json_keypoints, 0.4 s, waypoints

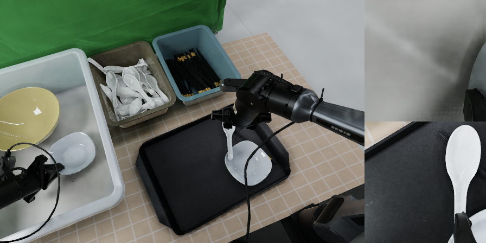R 299 -201 115, 15 -8 -99, -41 -91 1, 30. L 380 309 40, 44 -52 -73, 39 -62 68, 6. Camera 85 38 676, 44 -16 -89, -35 -94 0
{"right": {"points": [281.1, -191.4, 233.5, 309.0, -178.2, 114.8, 288.2, -224.1, 115.5]}, "left": {"points": [327.2, 370.6, 128.0, 385.4, 300.5, 48.8, 375.1, 316.7, 31.3]}}

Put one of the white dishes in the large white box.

{"right": {"points": [272.8, -192.0, 231.4, 300.9, -178.8, 112.7, 279.4, -225.1, 113.4]}, "left": {"points": [327.0, 366.9, 123.0, 386.6, 290.8, 49.0, 370.4, 316.2, 21.2]}}
